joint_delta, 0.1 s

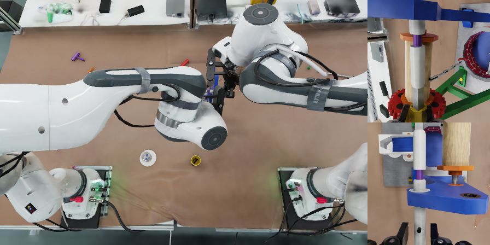R joints 60 -7 -9 -123 -3 119 -32, 341 -124 290, 2 2 -100, 99 -10 2, 27. L joints -45 8 -28 -117 59 113 -16, 351 31 283, 74 17 -65, -67 5 -74, 18. Camera -10 28 930, 33 2 -94, 0 -100 -3

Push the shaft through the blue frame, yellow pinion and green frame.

R499495500496497498499501 L500500500500500500499482
